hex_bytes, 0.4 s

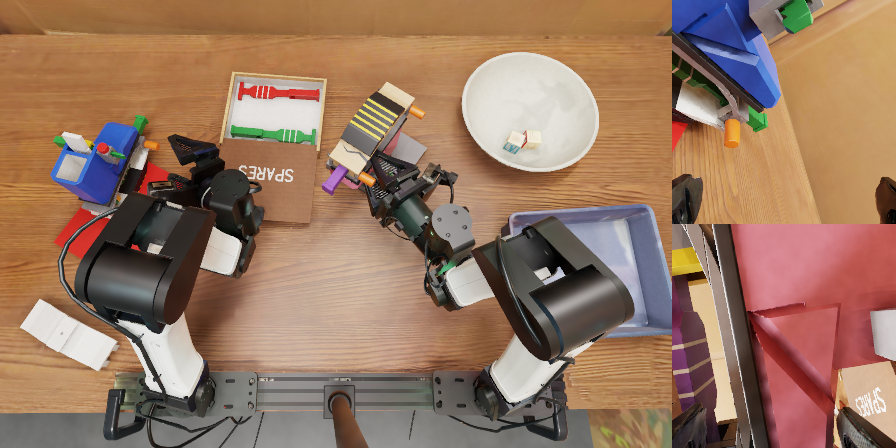R 68 670 314, -59 4 80, -12 98 -14, 64. L -279 693 337, -75 10 66, 27 -86 43, 78. Camera 816, 1 95 30, 100 -1 0

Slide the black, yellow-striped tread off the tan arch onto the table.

7C876967F7477F483657477492067071B5C0A8931D
